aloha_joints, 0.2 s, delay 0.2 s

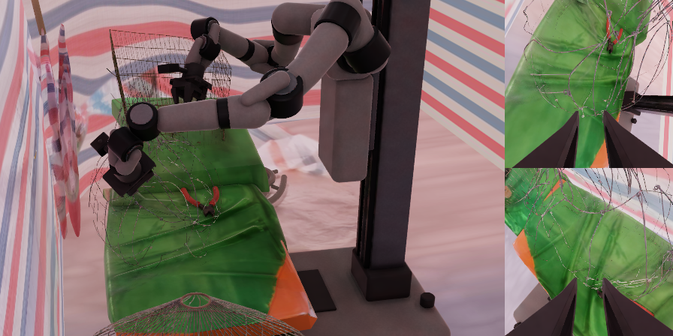R joints 0 48 13 -146 78 84 -3, 426 -125 311, 31 60 -74, 65 -70 -29, 26. L joints -54 33 -37 -60 9 38 -97, 558 194 278, -26 -66 -71, -78 -29 55, 26. Torso joints 360. Base. Camera 589 1763 1066, -16 -89 -44, -98 18 0
[-0.936, 0.576, -0.644, -1.046, 0.163, 0.662, -1.700, 0.28, 0.008, 0.842, 0.229, -2.548, 1.361, 1.460, -0.052, 0.29, 0.360, 0.000, 0.000, 0.000]

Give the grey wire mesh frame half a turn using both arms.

[-0.866, 0.608, -0.688, -1.196, 0.264, 0.728, -1.564, 0.29, -0.011, 0.852, 0.015, -2.491, 1.254, 1.316, -0.018, 0.28, 0.360, 0.000, 0.000, 0.000]
